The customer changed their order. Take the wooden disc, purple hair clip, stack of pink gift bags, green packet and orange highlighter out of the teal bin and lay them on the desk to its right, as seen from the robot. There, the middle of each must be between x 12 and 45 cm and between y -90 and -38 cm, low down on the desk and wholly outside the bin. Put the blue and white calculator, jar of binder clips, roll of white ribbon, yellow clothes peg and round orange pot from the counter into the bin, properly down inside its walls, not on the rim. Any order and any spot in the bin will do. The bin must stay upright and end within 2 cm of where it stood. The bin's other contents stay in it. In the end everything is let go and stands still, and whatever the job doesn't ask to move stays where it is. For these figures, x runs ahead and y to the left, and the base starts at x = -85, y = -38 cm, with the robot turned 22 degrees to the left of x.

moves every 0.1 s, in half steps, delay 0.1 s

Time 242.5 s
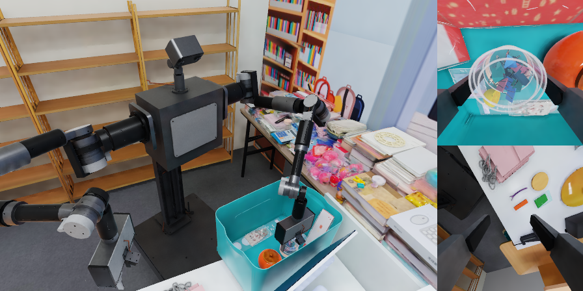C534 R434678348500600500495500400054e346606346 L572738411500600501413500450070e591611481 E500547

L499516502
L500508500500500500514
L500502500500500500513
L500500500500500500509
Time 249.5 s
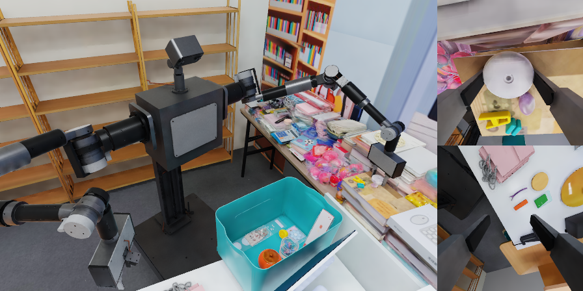C534 R434678348500600500495500400054e346606346 L689711482510599503526501403057e627600538 E500547

L487428491
L446430474498514499490
L408440459498528499490
L389452454500532500490
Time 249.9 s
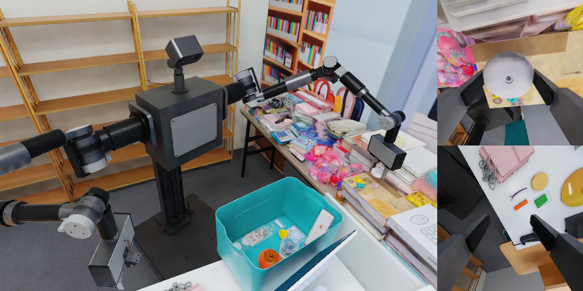C534 R435678348500600500495500400054e346606346 L680698478510599503519501402057e624590542 E500547

L389456448498534499490
L382462450500536500490
L382462450500534500490
L385462450500534500490
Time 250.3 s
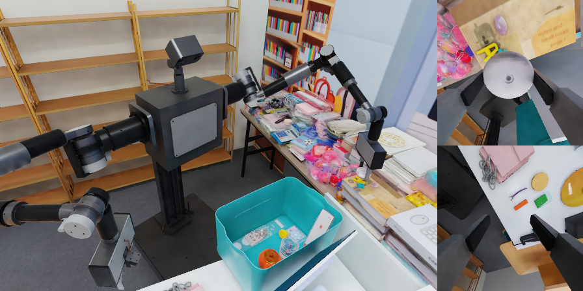C534 R435678348500600500495500400054e346606346 L656689467510599500493501400057e619580543 E500547

L385464450500534500490
L385468447500534500490
L383470445500536500490
L382478447500534500490
